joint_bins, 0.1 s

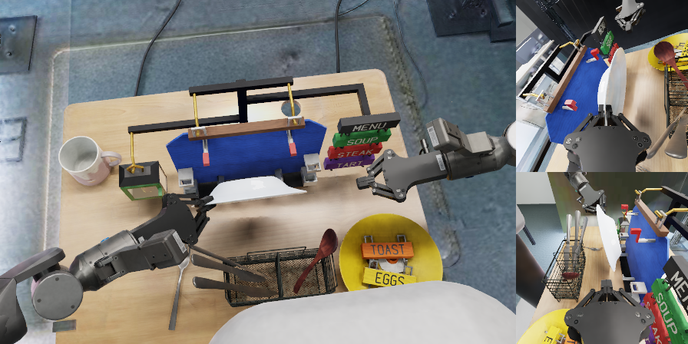R joints 28 72 -55 -94 51 -16 64, 316 -166 217, -1 95 -32, 100 1 1, 0. L joints -61 85 108 -127 -20 -17 4, 313 95 231, 48 -82 -31, -81 -28 -51, 4. Camera 96 43 912, 36 -5 -93, -13 -99 0

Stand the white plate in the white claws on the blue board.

128 128 128 128 128 128 128 0 128 128 128 128 128 128 128 0
